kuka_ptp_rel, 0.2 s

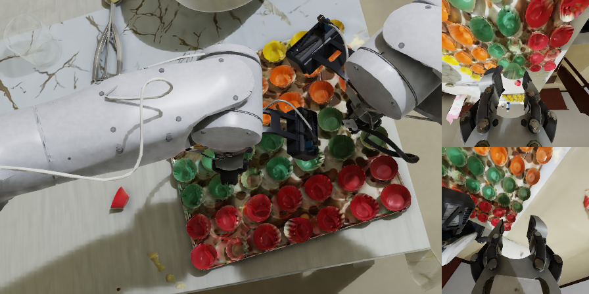R joints -1 -17 -4 -116 -8 13 66, 377 -273 145, 19 13 -97, 54 -84 0, 51. L joints -8 -104 24 -65 0 -21 -78, 361 -61 107, 3 23 -97, -99 16 1, 37. Camera 103 -218 874, 34 20 -92, -15 -95 -27

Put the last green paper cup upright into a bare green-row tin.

R: PTP_REL {A1 0.21, A2 2.04, A3 0.29, A4 1.24, A5 -0.03, A6 -2.54, A7 -0.98}
R: GRIP(52.0)
L: PTP_REL {A1 4.90, A2 -6.45, A3 2.99, A4 10.19, A5 0.48, A6 -2.35, A7 -1.21}
L: GRIP(34.7)
